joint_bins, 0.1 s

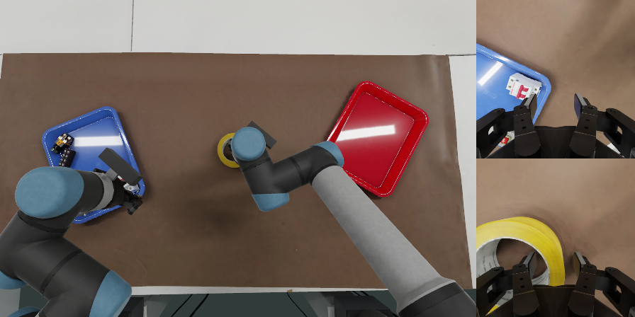R joints -156 -53 91 -128 -90 65, 553 -22 26, 0 0 -100, -65 -76 0, 48. L joints -213 -92 114 -111 -90 8, 448 282 206, 0 0 -100, -65 -76 0, 48. Camera 445 -2 876, 13 0 -99, -1 -100 0

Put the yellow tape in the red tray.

128 128 128 129 128 128 25 128 128 128 128 128 128 144
